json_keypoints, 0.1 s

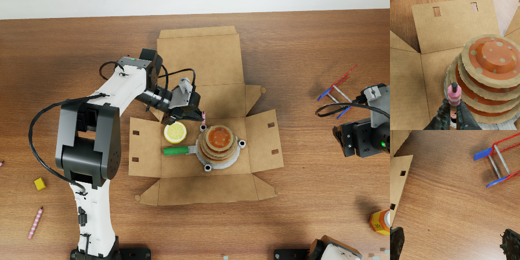R 278 -311 206, 54 16 -83, 26 -96 -2, 82. L 362 27 80, -22 -84 -50, -97 24 3, 7. Camera 17 12 867, 36 3 -93, 0 -100 -3
{"right": {"points": [213.6, -330.7, 305.1, 264.5, -262.4, 206.5, 291.4, -360.5, 204.9]}, "left": {"points": [388.7, 127.1, 140.2, 349.2, 30.1, 80.1, 375.6, 23.6, 79.4]}}

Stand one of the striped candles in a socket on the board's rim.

{"right": {"points": [213.3, -330.6, 305.3, 264.3, -262.3, 206.6, 291.2, -360.4, 205.1]}, "left": {"points": [388.5, 127.0, 137.5, 352.1, 29.8, 76.5, 371.9, 24.9, 75.9]}}
